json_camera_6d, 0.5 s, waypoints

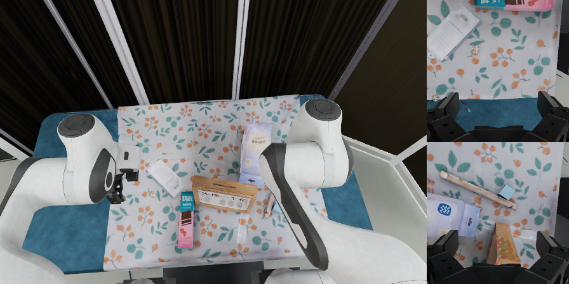R 225 96 818, 2 50 87, 6 87 -50, 85. L -271 128 808, -1 50 87, 5 87 -50, 85. Camera 1080, -1 -46 -89
{"right": {"position": [0.225, 0.096, 0.818], "rotation": [0.998, -0.058, 0.010, 0.056, 0.867, -0.495], "gripper": 0.085}, "left": {"position": [-0.271, 0.128, 0.808], "rotation": [0.999, -0.040, 0.034, 0.052, 0.866, -0.497], "gripper": 0.085}}

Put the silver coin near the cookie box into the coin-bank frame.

{"right": {"position": [0.225, 0.096, 0.818], "rotation": [0.998, -0.058, 0.010, 0.056, 0.867, -0.495], "gripper": 0.085}, "left": {"position": [-0.265, 0.123, 0.825], "rotation": [0.962, 0.241, -0.124, -0.271, 0.837, -0.476], "gripper": 0.042}}
